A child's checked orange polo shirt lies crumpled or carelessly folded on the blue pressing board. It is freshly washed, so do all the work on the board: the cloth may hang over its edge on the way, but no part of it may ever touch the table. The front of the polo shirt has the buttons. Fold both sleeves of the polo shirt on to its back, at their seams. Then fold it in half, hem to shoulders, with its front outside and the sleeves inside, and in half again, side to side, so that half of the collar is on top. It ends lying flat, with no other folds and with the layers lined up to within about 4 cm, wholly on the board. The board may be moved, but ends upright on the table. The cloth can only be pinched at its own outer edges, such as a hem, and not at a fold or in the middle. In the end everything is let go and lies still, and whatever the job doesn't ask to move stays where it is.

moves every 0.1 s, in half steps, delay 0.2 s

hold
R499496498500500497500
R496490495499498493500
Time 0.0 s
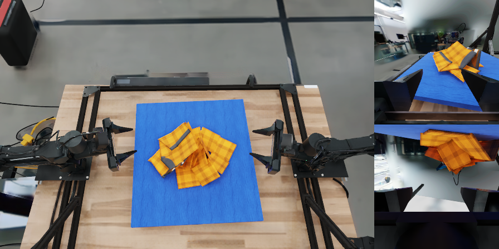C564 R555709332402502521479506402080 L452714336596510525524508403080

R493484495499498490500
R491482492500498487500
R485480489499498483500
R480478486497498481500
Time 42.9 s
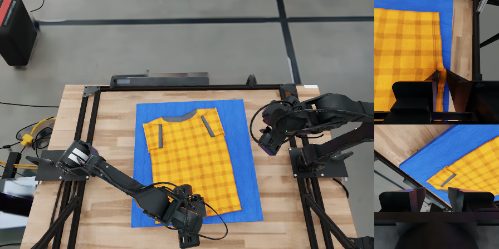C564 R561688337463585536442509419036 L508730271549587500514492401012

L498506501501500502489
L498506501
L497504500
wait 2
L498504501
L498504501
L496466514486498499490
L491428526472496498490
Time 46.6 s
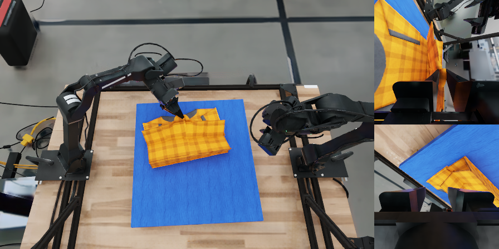C564 R561688337463585536442509419036 L495703352563538433513409460012

L491546542513500502490
L494528526507500502490
L496522520510500502490
L496522520515500503490
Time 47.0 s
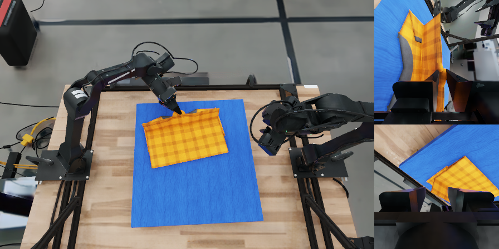C564 R561688337463585536442509419036 L493712361563543435514412455012

L495524522517498504490
L497520518515498503490
L499516514511500501490
L498512510508500501490
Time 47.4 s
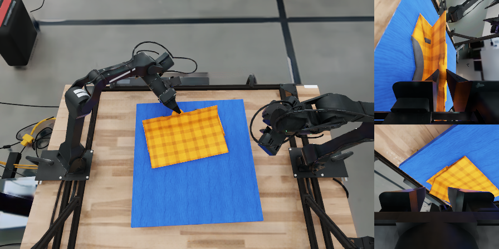C564 R561688337463585536442509419036 L492716364562549439516416448012

L498508507508500501490
L498508507507500502490
L498506507506500500490
L498506507507500499490
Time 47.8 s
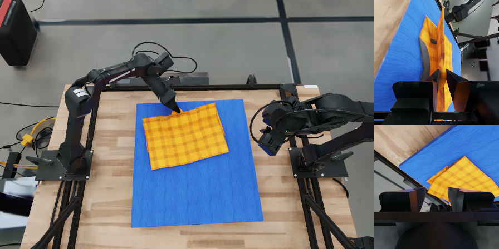C564 R561688337463585536442509419036 L491719366562553442517419443012

L500508506508500501490
L500506506507500502490
hold
hold
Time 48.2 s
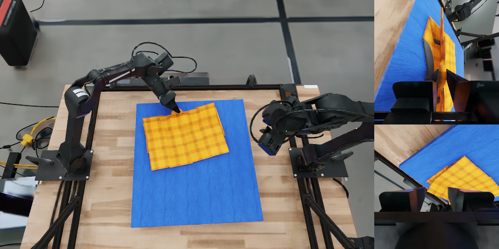C564 R561688337463585536442509419036 L491721367561556445517422440012

hold
hold
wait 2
L500500500500500500525
L500500500500500500525
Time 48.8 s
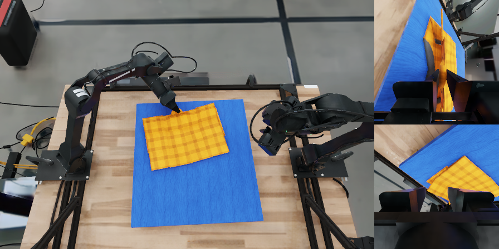C564 R561688337463585536442509419036 L491721368561557445518423439012

L500498500500500500520
hold
L500490500507506496500
L500482500515510495500
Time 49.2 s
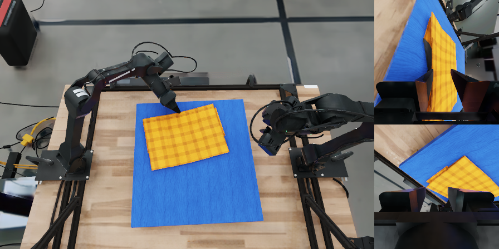C564 R561688337463585536442509419036 L491721368561557445518423439035

L500476500520514496500
L500476500521516497500
L500476500523518496500
L498476501525518495500
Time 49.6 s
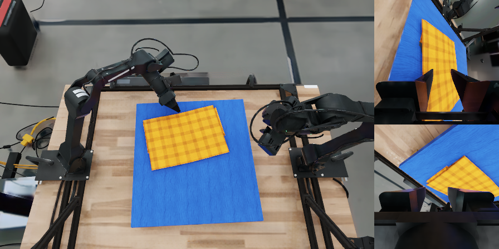C564 R561688337463585536442509419036 L491717368558561446511429431036

L500478503526518494500
L498478501527520495500
L500486500516512497500
L500494500504504499500
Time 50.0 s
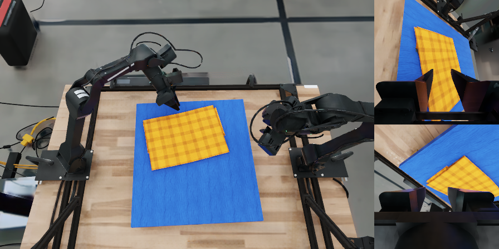C564 R561688337463585536442509419036 L491712368554568450498442419036

hold
hold
hold
hold
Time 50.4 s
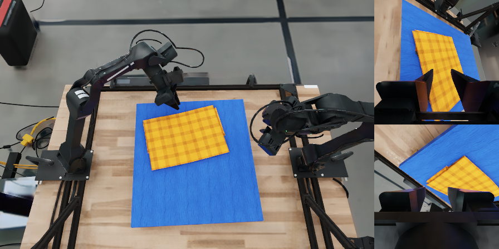C564 R561688337463585536442509419036 L491711368553570451494446416036

L504504499503502500500
L515510493514512498500
L532518486529526494500
L548524480543538489500
L560532472552548487500
L572534465559554483500
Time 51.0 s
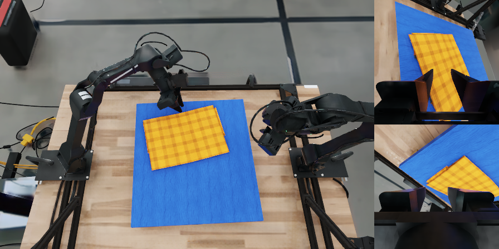C564 R561688337463585536442509419036 L495714366549574454482457412036

L580532458564560482500
L586526453567562480500
L586522447567562480500
L586516440564560480500
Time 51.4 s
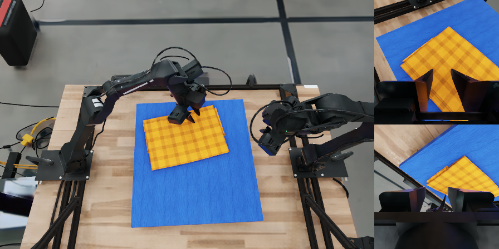C564 R561688337463585536442509419036 L510720359542585469444497417036

L580510437559556483500
L570506437552550484500
L557502446544540486500
L542500459533528490500
